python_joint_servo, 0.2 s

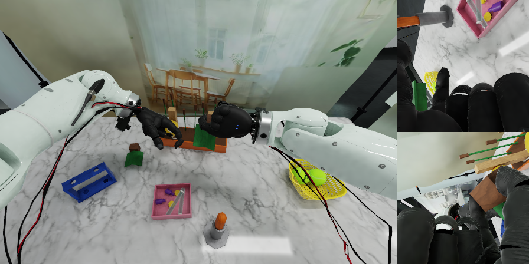R joints -34 -41 14 -87 -102 -2 -35, 542 -49 267, 64 34 -68, 3 -91 -42, 33, tips 1 -120 200, 0 -164 191, -10 -130 105, 7 -131 92, 23 -123 99. L joints 22 -71 -21 -31 -22 -35 -76, 473 88 210, -86 -36 -36, 51 -57 -64, 50, tips -37 113 208, -40 180 193, -21 130 100, -12 126 85, 11 123 92. Camera 170 -11 611, 68 0 -74, 0 -100 0
right.servo_j([-0.589, -0.717, 0.250, -1.522, -1.780, -0.037, -0.617])
right.gripper.move(0.033)
right.move_thumb(0.001, -0.120, 0.200)
right.move_index(0.000, -0.164, 0.191)
right.move_middle(-0.010, -0.130, 0.105)
right.move_ring(0.007, -0.131, 0.092)
right.move_little(0.023, -0.123, 0.099)
left.servo_j([0.376, -1.236, -0.365, -0.537, -0.385, -0.611, -1.318])
left.gripper.move(0.050)
left.move_thumb(-0.037, 0.113, 0.208)
left.move_index(-0.040, 0.180, 0.193)
left.move_middle(-0.021, 0.130, 0.100)
left.move_ring(-0.012, 0.126, 0.085)
left.move_little(0.011, 0.123, 0.092)

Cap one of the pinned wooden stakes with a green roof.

right.servo_j([-0.511, -0.763, 0.249, -1.451, -1.772, -0.170, -0.599])
right.gripper.move(0.000)
right.move_thumb(0.000, -0.120, 0.200)
right.move_index(0.000, -0.165, 0.191)
left.servo_j([0.361, -1.232, -0.348, -0.545, -0.336, -0.674, -1.285])
left.gripper.move(0.053)
